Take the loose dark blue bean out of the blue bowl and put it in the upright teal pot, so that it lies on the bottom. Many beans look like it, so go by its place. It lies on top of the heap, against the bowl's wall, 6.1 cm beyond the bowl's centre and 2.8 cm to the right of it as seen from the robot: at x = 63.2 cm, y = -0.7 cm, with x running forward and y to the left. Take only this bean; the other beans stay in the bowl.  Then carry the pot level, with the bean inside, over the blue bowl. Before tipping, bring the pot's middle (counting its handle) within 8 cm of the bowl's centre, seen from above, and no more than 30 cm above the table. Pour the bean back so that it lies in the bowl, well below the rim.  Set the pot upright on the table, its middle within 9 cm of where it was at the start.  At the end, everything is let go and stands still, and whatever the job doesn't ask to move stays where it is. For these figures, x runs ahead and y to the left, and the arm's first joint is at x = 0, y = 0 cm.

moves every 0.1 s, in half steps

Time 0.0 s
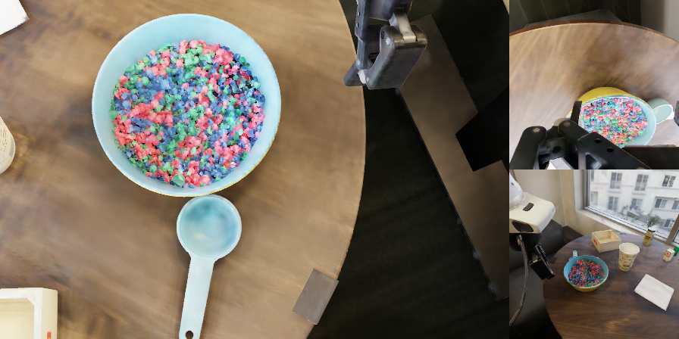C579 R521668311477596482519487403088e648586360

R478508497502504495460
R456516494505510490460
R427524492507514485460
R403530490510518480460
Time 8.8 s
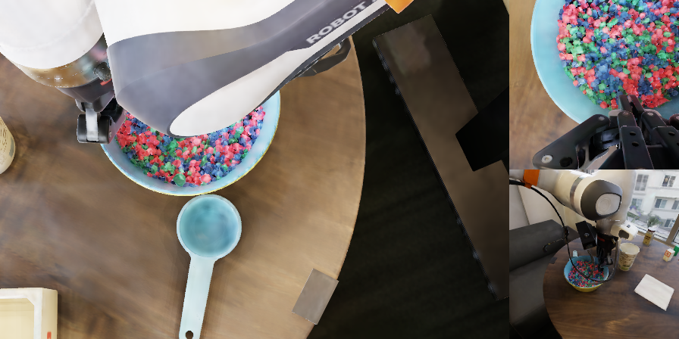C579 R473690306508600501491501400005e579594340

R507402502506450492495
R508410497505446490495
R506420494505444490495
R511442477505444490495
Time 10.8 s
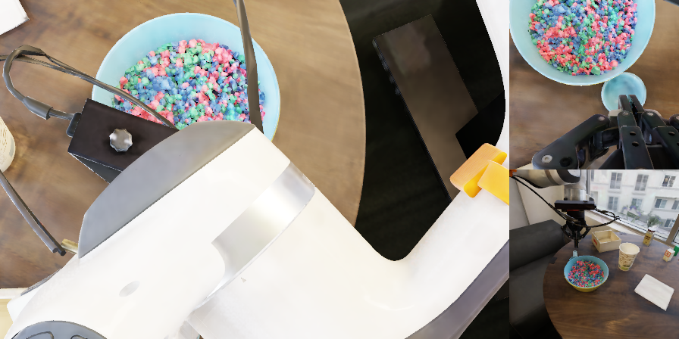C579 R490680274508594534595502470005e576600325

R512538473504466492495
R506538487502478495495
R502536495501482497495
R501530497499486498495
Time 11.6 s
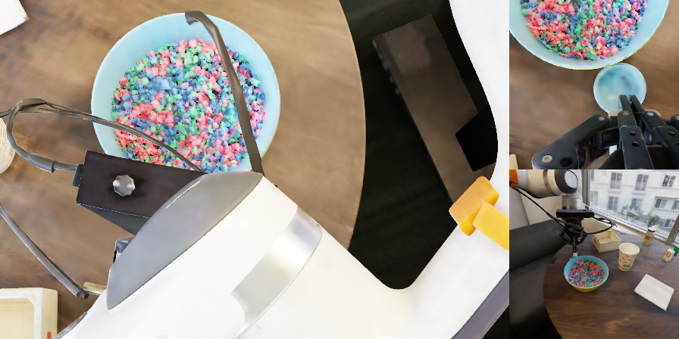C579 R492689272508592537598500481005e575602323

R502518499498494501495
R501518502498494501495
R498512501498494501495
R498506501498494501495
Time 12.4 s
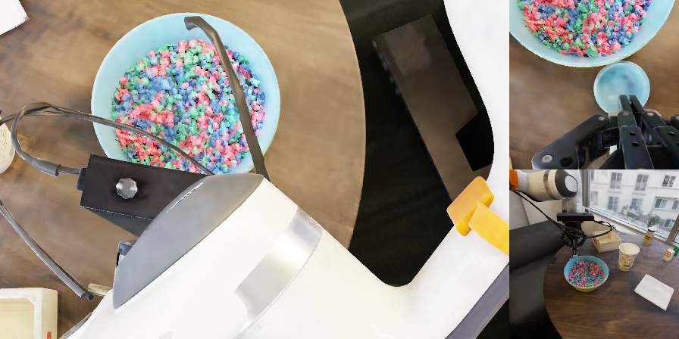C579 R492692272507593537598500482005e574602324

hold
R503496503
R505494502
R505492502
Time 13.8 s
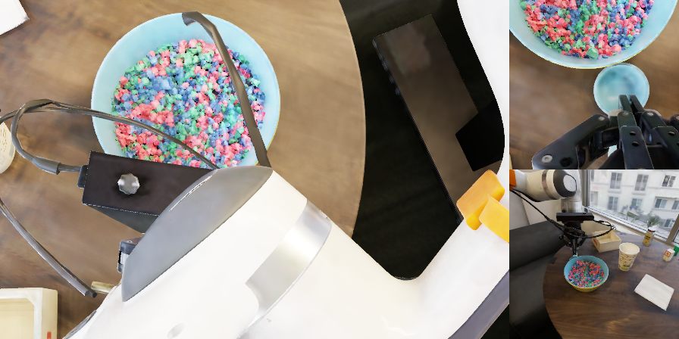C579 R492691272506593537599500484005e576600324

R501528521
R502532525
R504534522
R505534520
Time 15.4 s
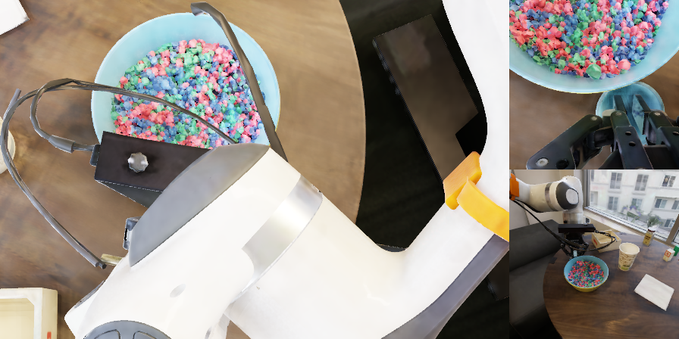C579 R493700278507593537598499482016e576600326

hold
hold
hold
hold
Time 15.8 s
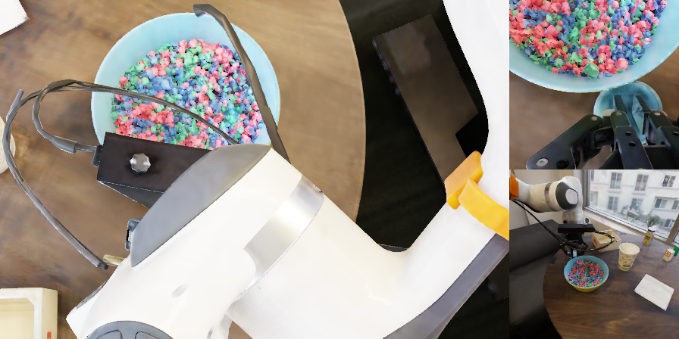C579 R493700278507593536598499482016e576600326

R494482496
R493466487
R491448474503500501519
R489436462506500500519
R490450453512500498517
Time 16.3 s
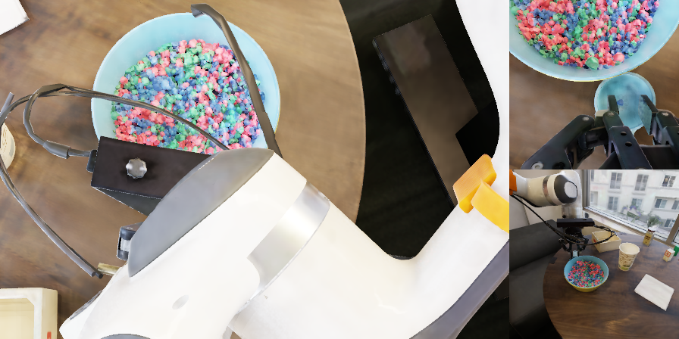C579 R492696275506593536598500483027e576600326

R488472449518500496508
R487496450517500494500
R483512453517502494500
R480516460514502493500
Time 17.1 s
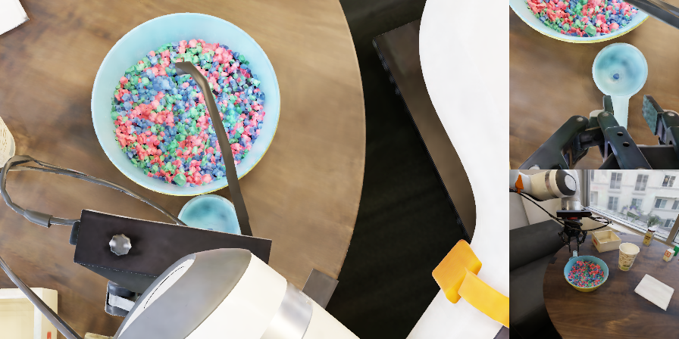C579 R491692266508589545599500483035e570609316

R489504474511502496500
R488504479509502497500
R490506484508502497500
R490504491508502497500
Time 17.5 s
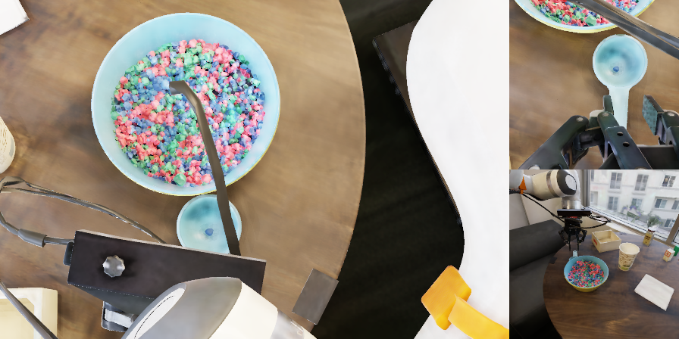C579 R491692264508588546599500483035e569612314

R492502494506500500500
R494502496506500500500
R496502495506500498500
R495502493
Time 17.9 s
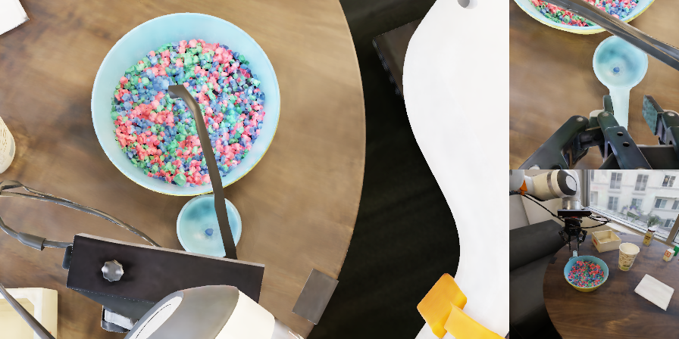C579 R491693264509587548598499482035e568614312

R494500494
R492496494
R493494498
R496492501
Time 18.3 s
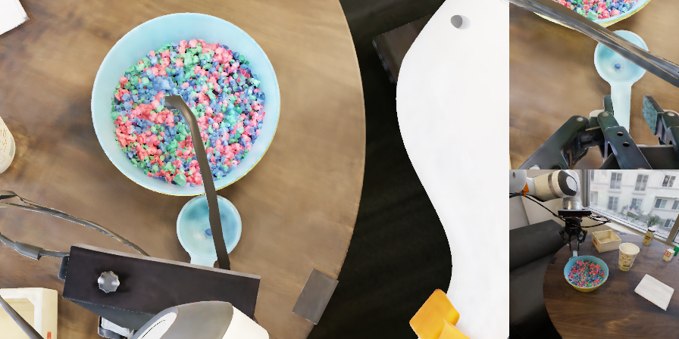C579 R490693263509587549598500482035e568616311

R499494503
hold
hold
R503502503
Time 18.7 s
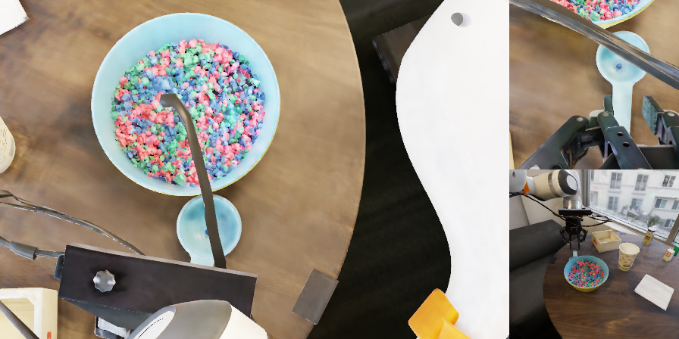C579 R490693263509587549598500483035e568616311

R503502503
R503502503
R503502503
R503502503
R503502503
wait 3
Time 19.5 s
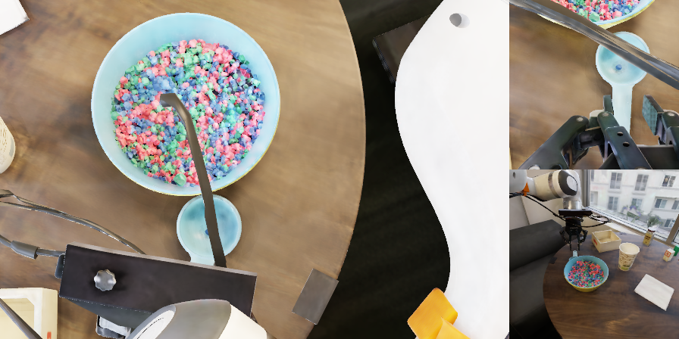C579 R490693263510587549598499483035e568616311

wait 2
R501496497
R501512502
R502526506
R502528506
R503532508
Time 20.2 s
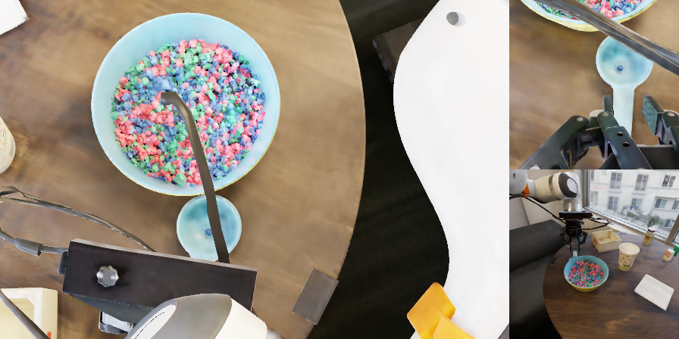C579 R490696264509586549599499483035e568616311

R502528506
R501526504
R501522504
R501520502
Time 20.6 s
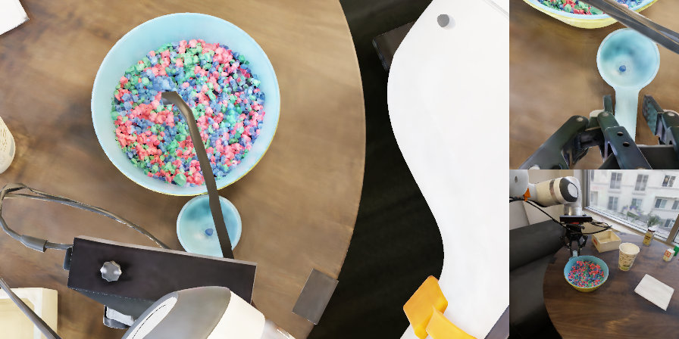C579 R490699265510586549599498484035e567615312

R501520502
R501520502
R501516502499504504500
R500510500499504504500
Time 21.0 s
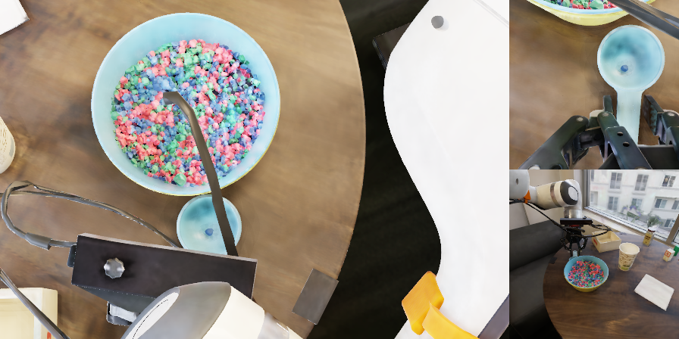C579 R490702266510587549599498484035e567615312

R499506498499504504500
R499502498499504504500
hold
hold
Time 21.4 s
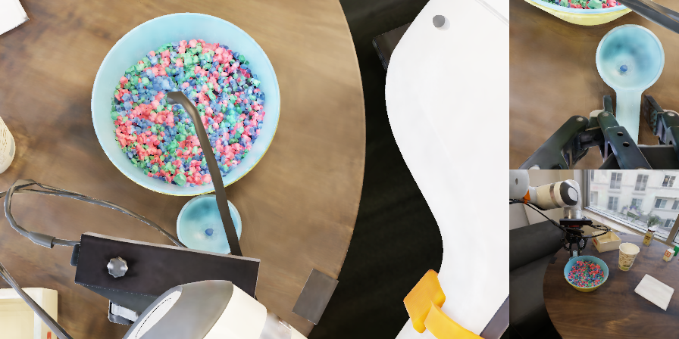C579 R491702266509587549599499483035e567615313

hold
hold
hold
hold
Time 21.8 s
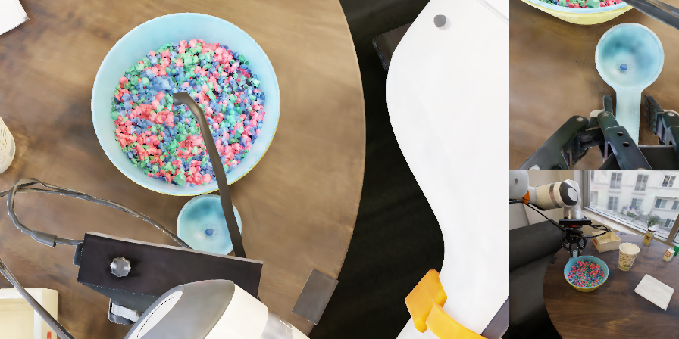C579 R491702266509587549598500482035e568615313

hold
hold
R498500501500500500465
R498500501500500500465
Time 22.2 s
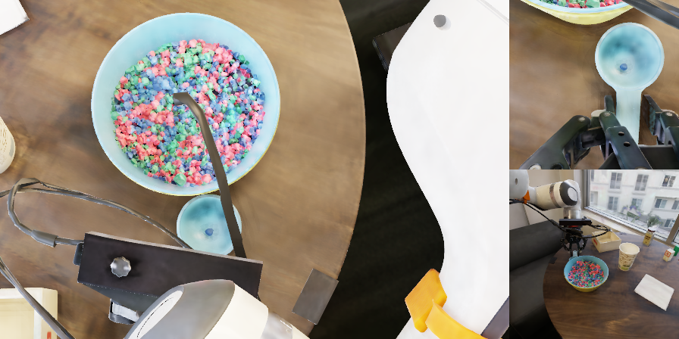C579 R491702266509587549598500482033e568615313

R498500501500500500467
R500500500500500500477
R500500500500500500479
R499500498500500500479
R499500498500500500479
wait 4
R503490490
R504478482
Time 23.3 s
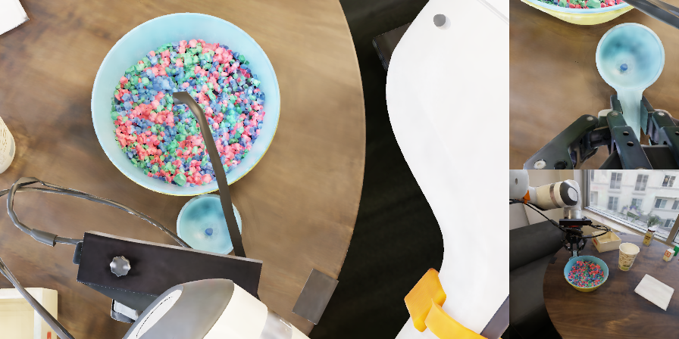C579 R490702266509587549598500482021e568615313

R507460472
R511444466
R513416472501512497490
R514394478503522497490
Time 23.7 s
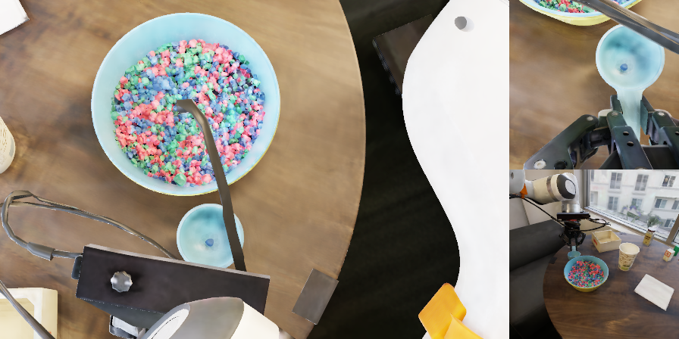C579 R491694263508587549598502481021e569615311

R507382495501534496490
R503384508498542494490
R497420533495548493490
R494456555495550493490
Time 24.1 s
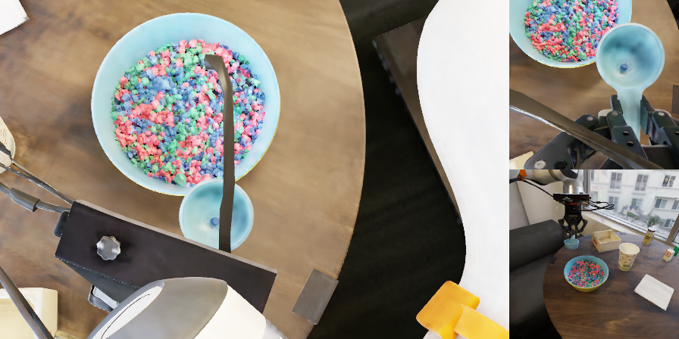C579 R491676267516587547593503463021e568615311

R494490549495540493490
R496504561497538492490
R500506568497538492490
R507504563497536492490
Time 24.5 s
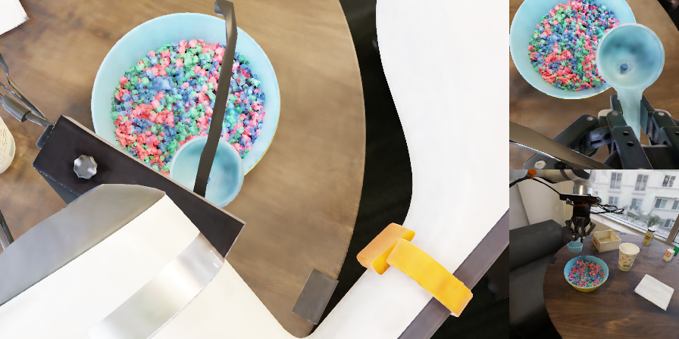C579 R488676276524587543584503446021e565615316

R511500573497538492490
R513498574497536492490
R514496571498534494490
R517496547496524495490
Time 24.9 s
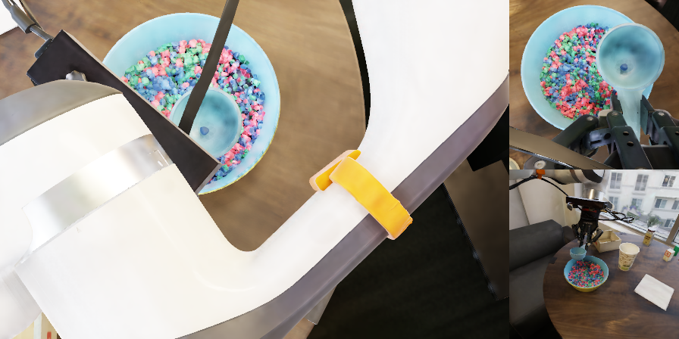C579 R486676288532587538574502433021e564613321

R517498536496520495490
R516500526497518497490
R515502524497518497490
R512502523495516498490
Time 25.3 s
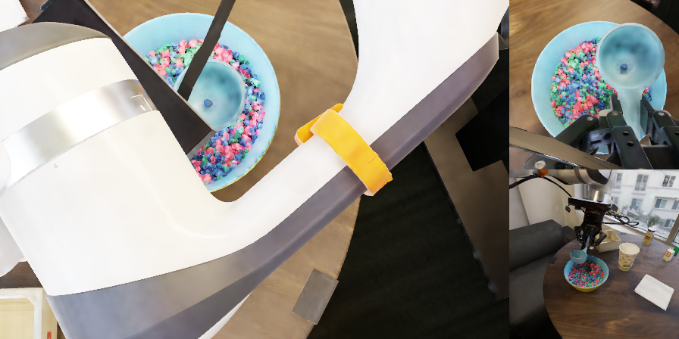C579 R486676294535586536568502427021e564610324

R511502519495516498490
R511502513495512498490
R512502509495512498490
R511502507495510498490
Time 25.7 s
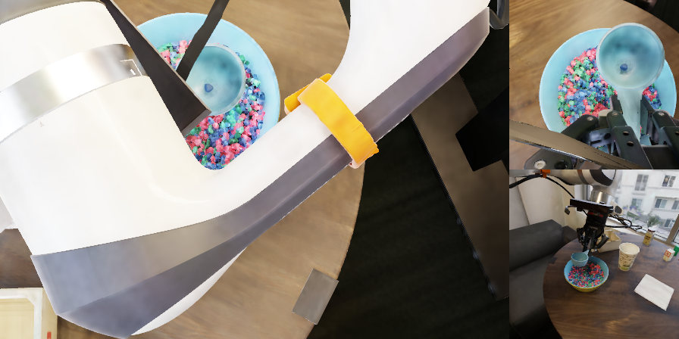C579 R486676298537586534565502424021e565609326

R511502507495510498490
R512502509495510498490
R511500502494508496490
R512500498494506496490
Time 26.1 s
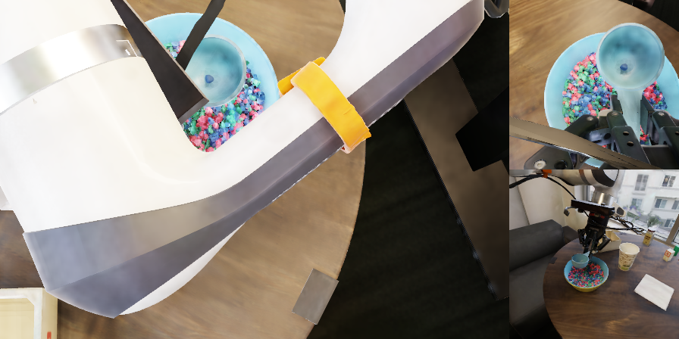C579 R486676300538586533562503422021e565609327

R511500494495504498490
R512500492495504498490
R512500492495504498490
R512500492495504498490
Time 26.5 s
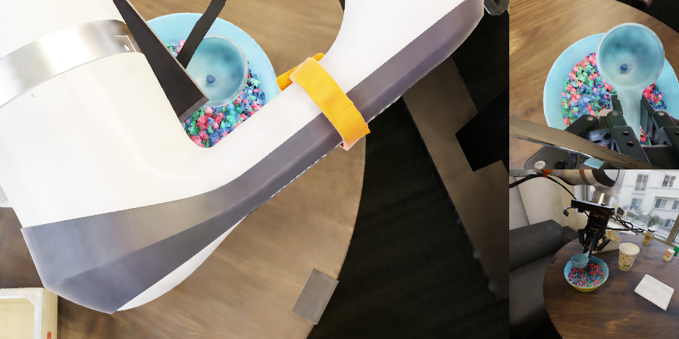C579 R486676299539586532561502421021e565608328

R508500493495502498490
R505500496
hold
hold
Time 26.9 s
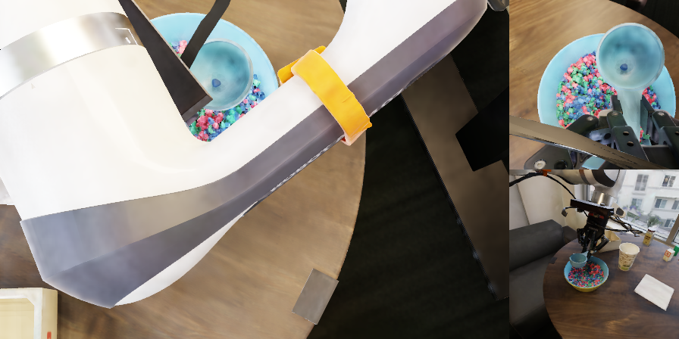C579 R487676299540587530561500420021e565608328

hold
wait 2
R500500500493498505490
R498498501484496510490
R502496506474494517490
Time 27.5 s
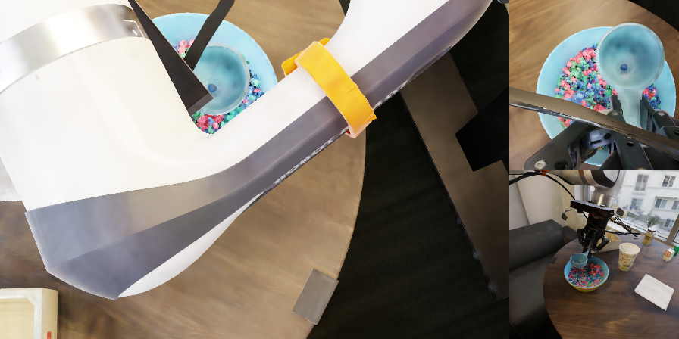C579 R486677298537589526561499420021e567605330

R506490511467492522490
R514488514461490527490
R520486516457488530490
R524488515456488530490
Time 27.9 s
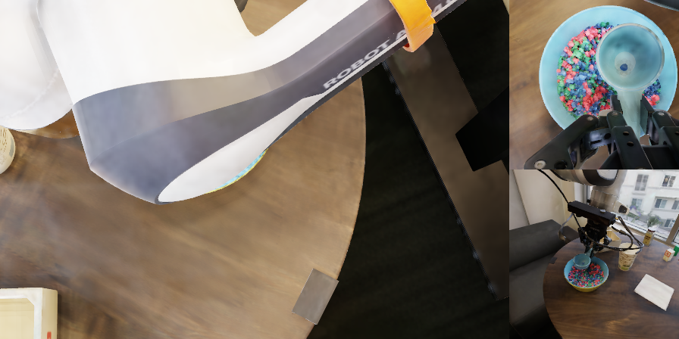C579 R484675299523597508563491423021e578595337

R527492516458486532490
R528494513458486532490
R525496512458484532490
R523496511456484532490
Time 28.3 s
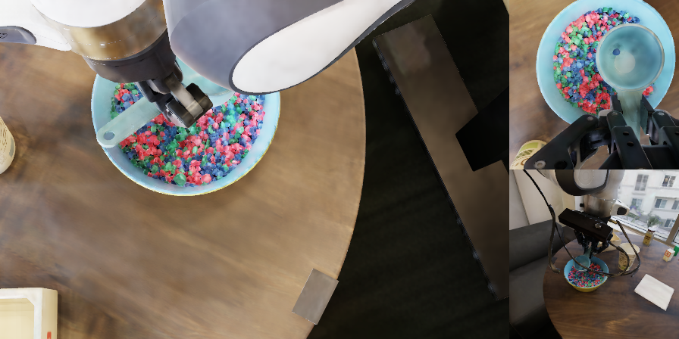C579 R485674300507599486568485428021e593587344

R519494510457484534490
R517494511458486536490
R514492510459486535490
R513490508459484535490
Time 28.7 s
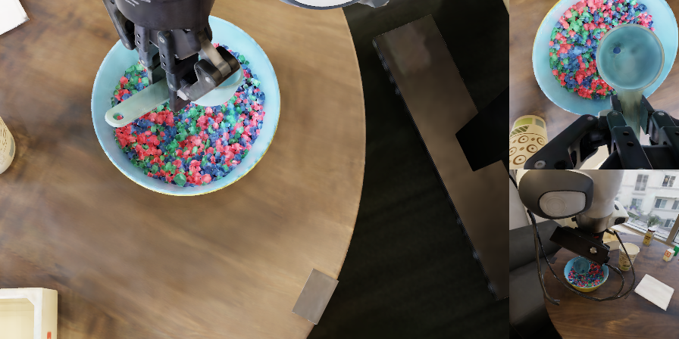C579 R486673301492592463573480434021e604583348

R513488506459484535490
R510488505460484537490
R508488504460484537490
R507486502460484537490
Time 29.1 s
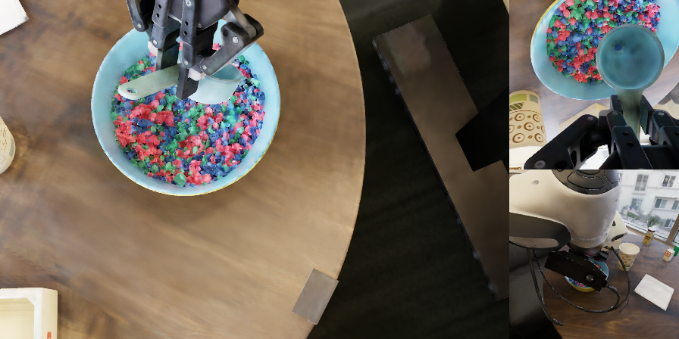C579 R487672303479579442578478442021e612582350

R504484501460484537490
R503482497461484539490
R502482493459484540490
R502480489459482540490
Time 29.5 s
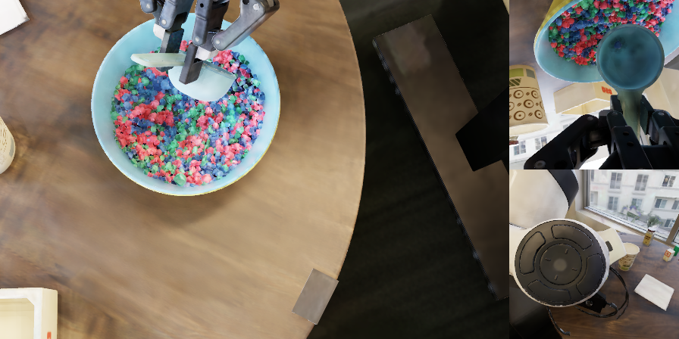C579 R487671305469560427583480448021e614582353

R504478486459480540490
R500476487457480541490
R498476488457482541490
R494480489457482541490
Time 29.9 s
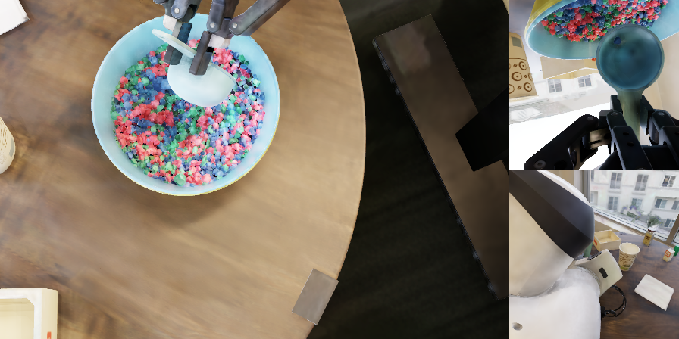C579 R488669306464539415588483455021e613582354

R491484493457484541490
R489484493458484542490
R486486496458484542490
R486488496461486539490
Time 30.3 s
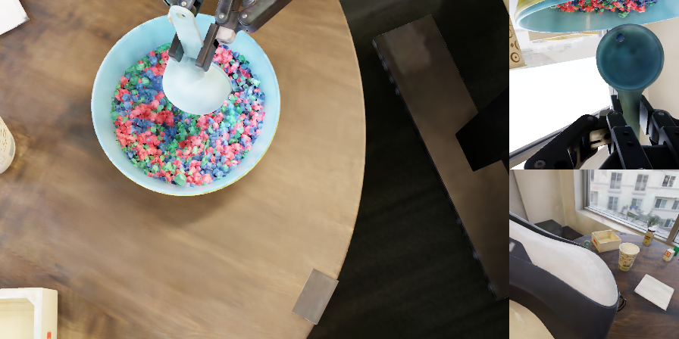C579 R489666306464510407592490463021e605583355

R484492497466486535490
R484494497473488531490
R483492495476488528490
R481492494484490520490
